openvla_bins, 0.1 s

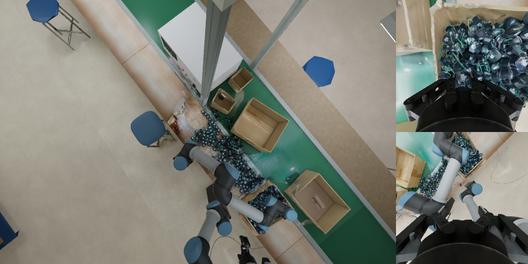R 217 582 800, 0 6 100, -11 99 -6, 85. L 639 568 1310, 11 9 99, -80 60 3, 31. Camera 1510, 0 -5 -100

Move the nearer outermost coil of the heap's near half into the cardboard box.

128 128 128 128 128 128 255 128 128 128 128 128 128 151
